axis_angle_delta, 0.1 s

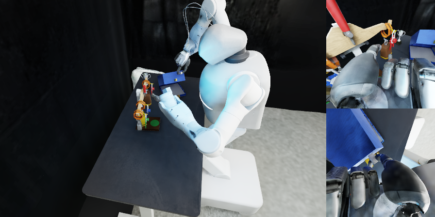R 290 -352 185, 6 1 -100, -88 -46 -6, 16, tips -51 -81 195, -47 -103 195, -27 -76 98, -7 -80 92, 11 -87 83. L 446 -18 211, 60 -80 5, -50 -42 -76, 39, tips -50 73 198, -49 121 198, -22 76 100, -3 78 94, 16 85 83. Camera 309 932 973, 7 -74 -67, -100 -10 0

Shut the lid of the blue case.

right position: -0.4 1.1 -0.8; rotation: 0.77 0.56 0.30 1.2; gripper: 0.0; thumb: 0.0 0.0 0.0; index: 0.0 0.1 0.0
left position: 0.0 0.0 0.0; rotation: 0.40 -0.88 -0.25 0.1; gripper: 4.1; thumb: 0.0 0.0 0.0; index: 0.0 0.0 0.0; little: 0.0 0.0 0.0
